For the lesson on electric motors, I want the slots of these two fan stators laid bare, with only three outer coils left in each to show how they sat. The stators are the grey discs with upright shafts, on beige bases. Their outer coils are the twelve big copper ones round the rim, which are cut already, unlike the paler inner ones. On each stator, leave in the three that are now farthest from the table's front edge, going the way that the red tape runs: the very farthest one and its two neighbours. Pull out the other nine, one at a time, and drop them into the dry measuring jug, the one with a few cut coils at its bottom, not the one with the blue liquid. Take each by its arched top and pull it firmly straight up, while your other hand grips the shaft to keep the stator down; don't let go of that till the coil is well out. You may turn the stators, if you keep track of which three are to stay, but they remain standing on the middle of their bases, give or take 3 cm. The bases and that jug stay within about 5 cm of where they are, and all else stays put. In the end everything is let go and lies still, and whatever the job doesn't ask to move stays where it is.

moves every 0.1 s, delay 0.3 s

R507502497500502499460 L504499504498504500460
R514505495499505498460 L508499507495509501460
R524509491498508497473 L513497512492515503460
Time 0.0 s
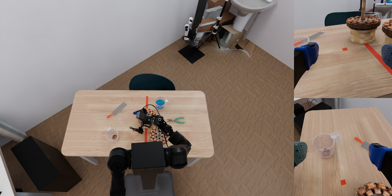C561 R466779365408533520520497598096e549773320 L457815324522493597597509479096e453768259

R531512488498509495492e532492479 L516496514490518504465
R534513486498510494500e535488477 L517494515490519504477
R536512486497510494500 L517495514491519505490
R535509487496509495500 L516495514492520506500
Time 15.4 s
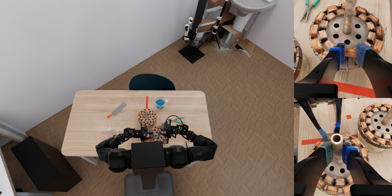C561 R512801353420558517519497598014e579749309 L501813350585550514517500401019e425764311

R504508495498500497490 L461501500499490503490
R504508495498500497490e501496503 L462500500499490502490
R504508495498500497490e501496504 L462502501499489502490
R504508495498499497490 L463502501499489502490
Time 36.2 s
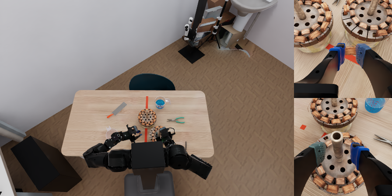C561 R513802353468557575591497541040e571762285 L478810352575553539545501411018e413755300

R499498501 L459504502498489503490
L460503502499489503490
L460503501498490503490
L460503501498490503490
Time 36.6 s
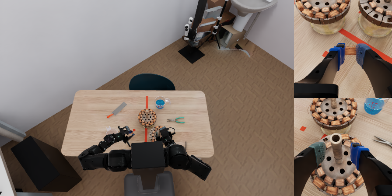C561 R513801353468557576592498540040e570762284 L463810353567556549558501419018e409748295

L459503502498490503490
Re496502495 L460503502498490502490
Re496502495 L460503502498489502490
L475501501499493502490
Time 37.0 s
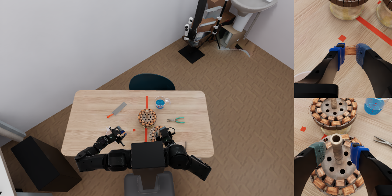C561 R513801353468556576592498540040e570762283 L448812354558559556569501428018e407744293

L479502500499495502490
L479502501499494501490
L475503501498494501490
L485502500499496500490
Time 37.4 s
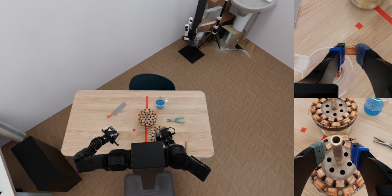C561 R513801354468556577592498540040e569763283 L437813355551561561576502435018e406742292

L488503502500497501490
L490504501
L489504501500498500490
L493503501500498500490
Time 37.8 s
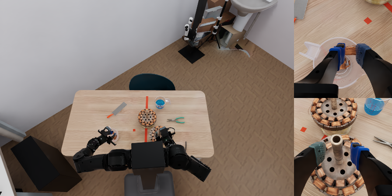C561 R513801354468556576592498540040e569763282 L431814355546563563580501440018e406741292

L496502501
L498503501
L498505501
L499507501
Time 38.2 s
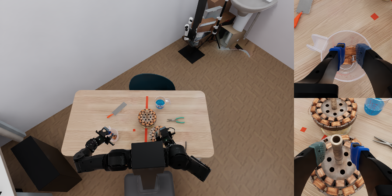C561 R513801354468556576592498540040e569763282 L427816354544563564581502442018e407742292

L499506501
L500502501
hold
hold
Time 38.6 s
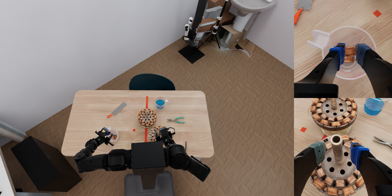C561 R513801354468556576592498540040e569763282 L425818354543564564582502442018e407744292

hold
R500499500500496500500 L501499501500500499514
R500500500500491500500 L501500501500500500514
R501500500500486500500 L506494499500500500512
R502500501500484499500 L511489498
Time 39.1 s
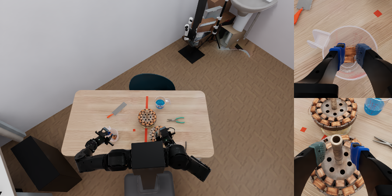C561 R512801353466556576591499542040e570762283 L425818355544563564582501442019e407744293

R503499502501483498500 L522489494500502499500
R503498504502482498500 L527494491500502500500
R504499504502482499500 L535497489500503499500
R504498505502483499500 L535499488499503499500
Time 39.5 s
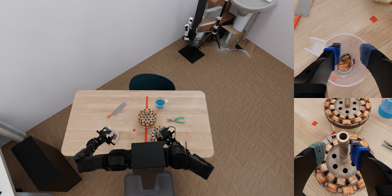C561 R511801351449557565579500561040e574759286 L430815355545562565581502442031e407743292

R503498504501483499500 L536501487499503499500
R502497504502483499500 L536502488499503498500
R503498505502486499492 L537502488499504498500
R503498506502489499492 L538501489500503498500
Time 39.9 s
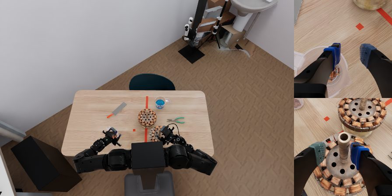C561 R511801351436557552563500578040e576756290 L441814353546561565580503440031e406742291

R502498505501493499485 L538501490500503498500
R501498505501496500489 L539501489499504498500
R501498503501498500472 L538501489499503499500
R500499501501499500477 L539500490500503498500
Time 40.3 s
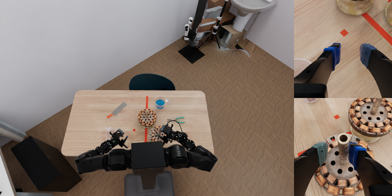C561 R511801351427557538546499589028e577755295 L456814350549560563577503437031e408746291

R499500499500499500487 L539500489500503497500
R499500499500499501487 L538500490500503498500
R502505497499498498487 L539500489500503498500
R504511495498498494490e503495505 L539499490500503498500
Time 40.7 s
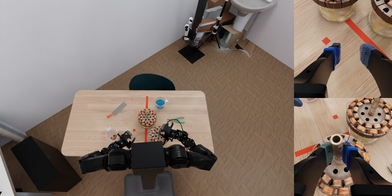C561 R512801353427557539546498589014e577755296 L470814347552559562575503434031e411751292

R503509495498498495490e503495504 L539499490500503498500
R504507496498499496490 L538499491500503498500e518522496
R504508496498499496490 L525498494499502498500e513515495
R504507496498499496490 L522500495499501497500
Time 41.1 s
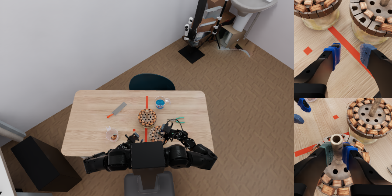C561 R512801353427557538545497589014e578755297 L483815344554559560573503431031e415758292

R504507496498499497490 L521502495
R504507496499499497490 L523502495500502499500
R504508496499499497490 L515502496
R503507496499500497490 L511504498
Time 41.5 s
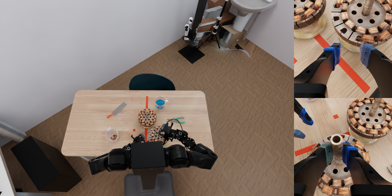C561 R512801353427557538545497589014e578754297 L492815342557557559571502429031e419763292

R503507496498500497490 L509505499
R503507496498500497490 L510504498
R503507496498500497490 L509503499
R503507496498500497490 L507505500
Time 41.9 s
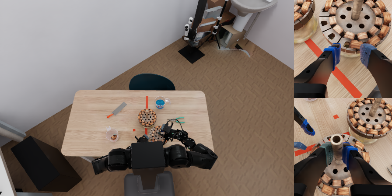C561 R512801353427557538545497589014e578754297 L498816341559557558570501428031e423767292

R503507496498499497490 L506506501
R503507496498499497490 L505506502
R503507496498500497490 L505504502
R503507496498500497490 L503502501e505503496
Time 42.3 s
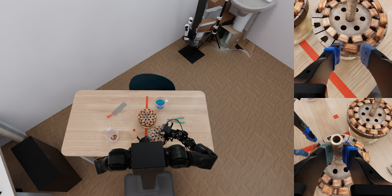C561 R512801353427557538545497589014e578754297 L501818341558557557570501428031e426769292

R503507496498499497490 Le503502495
R503507496498500497490e502497503
R503507496498500497490 L499503498
R503507496498499497490 L500502498
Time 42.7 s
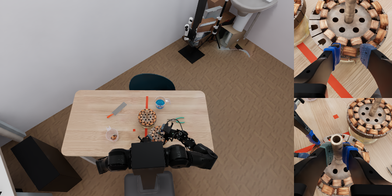C561 R512801353427557538545497589014e578754297 L502818342559556558570502428031e428770293

R503507496498499497490 L500501498
R503507496498499497490 L500501499
R503507496498499497490
R503507496499499497490
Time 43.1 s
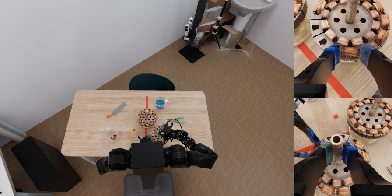C561 R512801353427557538545497589014e578753298 L502819342558557558570501428031e428770292

R503507496499500497490
R503507496498500497490 L499503501
R503506496 L499506501
R503506496 L499507501
R503506496 L500505501
R503506496 L501503500
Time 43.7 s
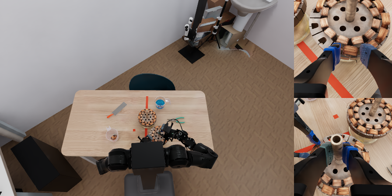C561 R512801353428557538545497589014e578753298 L502820342558558558570502428031e428771292

R503506496 L500503500
R503506496 L500502499500500500469
R503506496 L500502499499500500469
R503506496 L499502499499499501483
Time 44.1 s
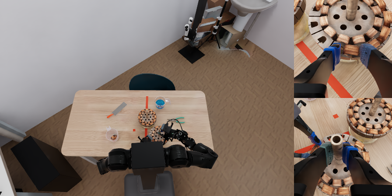C561 R512801353428558538545497589014e578753298 L502821342559556558570501428031e429771292

R503506496 L499502499499500501483
R503506496 L500498501501500500483
R503507496 L502493502502500499490
R504508495498499497490 L505487506504500496490
R505510494498499496490 L509481509507500493490
R505510494498499496490 L508475508507500494490
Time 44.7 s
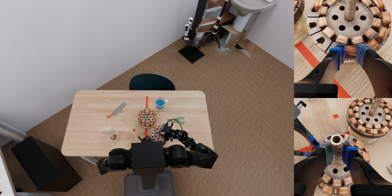C561 R512801353428558538545497589014e578753298 L503821342559556558569501428019e429771292

R505510495498499496490 L507470506505500495490
R504508496498499497490 L495467506505500495490
R502506497499500498490 L476482503501499500490
R498497500500500503490 L463494504499498503490
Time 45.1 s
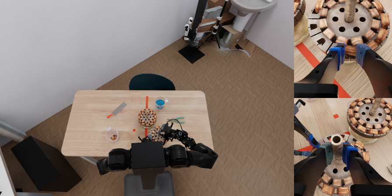C561 R512801353428558538545497589014e578753298 L504817342561553559569501428019e428770291

R493489503502500507490 L462498505498498502490
R490481506504501511490 L462502505498497502490e482481491
R488475509505501513490 L462502506499497503490e484482491
R489469510506507513490 L462502504498497502490
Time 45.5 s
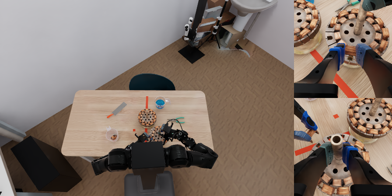C561 R512801353427557538544497590014e578753298 L495809345560551562571501429019e421765290

R489463510506511513490 L462503504498497502490
R489465509507516512490 L461503505498497503490
R490472508508519509490 L461504505498497503490
R492479507507521508490 L461503506498497503490
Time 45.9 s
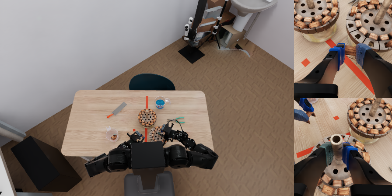C561 R512799352428555542550500586014e579753296 L481809347557552563573501432019e415758288

R491479507507520508490 L461504506498497503490
R490476509508520508490e492512492 L461503507499497503490
R490473511510520507490e490515493 L461503506498497503490
R492473512511520506490 L461502506498497502490
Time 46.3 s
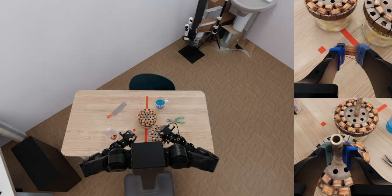C561 R512798353443554562572498569014e578753292 L467810349554555563576501435019e411751288

R493472514511520506490 L461502507499497502490
R496472514511521506490 L460502507499497503490
R498473514512521506490 L461502507498497503490
R499473514513521505490e468526480 L462501508499497503490
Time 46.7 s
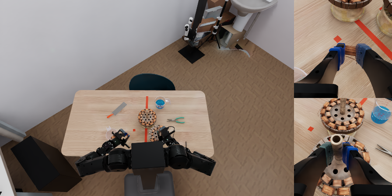C561 R512797353463554576589495546014e574759288 L454812351551558564578500437019e408746288

R499474513512521503490e462527478 L463500509499497502490
R501475513511520504490 L467500508500497502490
R502476513511517504490 L471500508500497502490
R500485511510509503490 L478501506
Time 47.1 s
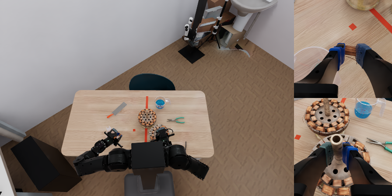C561 R512797354486552584597493521014e565766283 L440814351548562562579499439019e407743288

R501494510508505503490 L481502507501498501490
R503500506504503502490e482502485 L486502506
R505497504502503502490e481501482 L492502504
R507496503501504502490 L494501503500499500490
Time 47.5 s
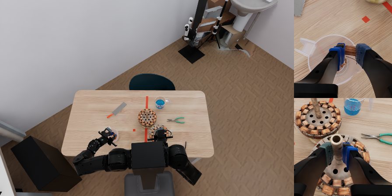C561 R512799353495554584599496509014e556771277 L430815353545563563581501442019e407743289

R505499501499503502490 L495501503
R504501500499502501490e487500489 L496501503
R503502500499502501490e482500487 L497501503
R504503499498504501490 L498501502
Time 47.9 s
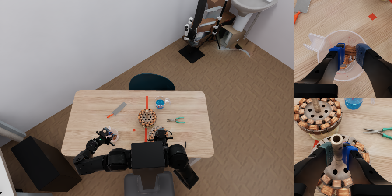C561 R512801353494556583600497509014e552771272 L428816354544564563582501442019e407744289

R503499501500503501527 L498502502
R503497502501502501527 L497503502
R503497503502502501521e486500491 L498505502
R503497503e483500490 L499505502
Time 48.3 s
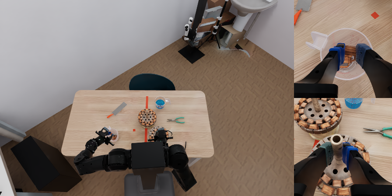C561 R512801353495557582600497508019e548771269 L426817354544564563582501443019e408745290

R503498502501504501500 L501503502
R503497502501503501500
R503497503
R502498503
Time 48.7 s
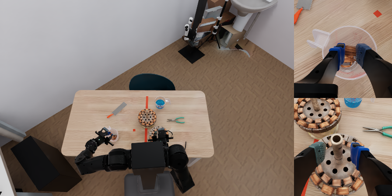C561 R513801353495557582600497508040e545771268 L425819354544564564582501443019e408746290

R501498502
hold
hold
hold
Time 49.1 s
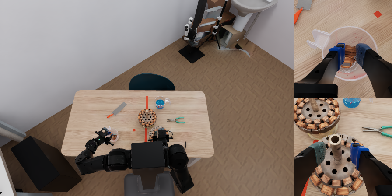C561 R513801353496557582600498507040e544771267 L426818355544563564582501443019e408747290

hold
R500500500500495500500 L500500500500500500514
R499500500500490500500 L500500500500500500514
R500499500501484499500 L505495499500502500511
R501499500501481499500 L511489498
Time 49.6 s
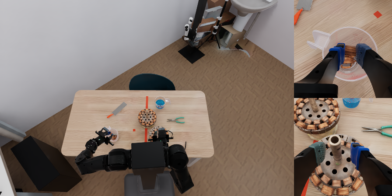C561 R513801353494557582600499508040e546771268 L426818355544563564582501443020e408747290

R502500500501480498500 L523489497501506500500
R502500500501480498500 L529493494500509500500
R502500500501480498500 L535497493500511499500
R502500501500480497500 L536499494500510499500
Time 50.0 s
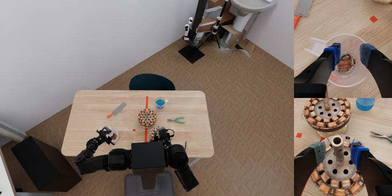C561 R512801353474556579595500531040e553769270 L430815355547561564580502440031e408746290

R502500501501479497500 L536500495501510500500
R502500502501479498500 L539500495501511499500
R503501502501480498500 L538500496501510499500
R503500503501481498500 L538499496501510498500
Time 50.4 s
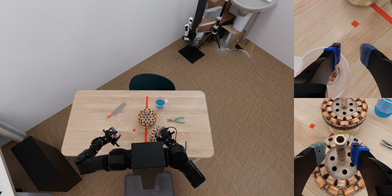C561 R511801352453556568582500557040e562766275 L443815353555562556570501429031e408746290

R503500502501481498500 L539498496501510498500
R503500502501480498500 L538499497501510499500
R502500502501483499492 L539499497501511498500
R503499504502487499492 L539498497501510498500
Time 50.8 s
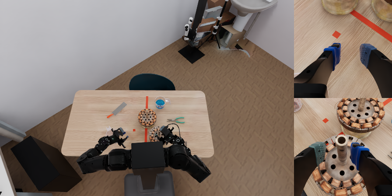C561 R510801351436556552563500578040e569763282 L457815351563561548560501420031e410750292

R502499503501491499485e511491518 L539498497501510498500
R502500503501495499489e512489516 L540498496501510498500
R503501502501497498472 L538498496501510498500
R502501501500499498477 L538497496501510498500
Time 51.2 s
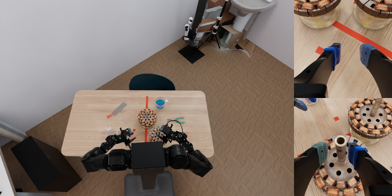C561 R510801351426555539546500589028e572762289 L472816349570560539548501412031e413756295

R500501499499499499487 L533498498501509499500
R500501499499499500487e506493507 L530499498501508498500
R500501499499499500487e507492508 L517499500501504499500e505503512
R504507497499499496490 L512501500501503500500e503500512
